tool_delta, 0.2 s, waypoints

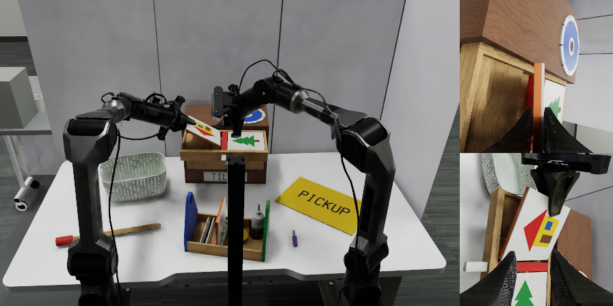R -28 537 1020, -56 64 52, -6 -66 75, 29. L -119 598 1108, 76 48 43, 48 -87 12, 8. Camera 870, 0 54 84, 100 0 0

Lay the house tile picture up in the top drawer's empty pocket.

R500500500500500500501 L500489506499502498492
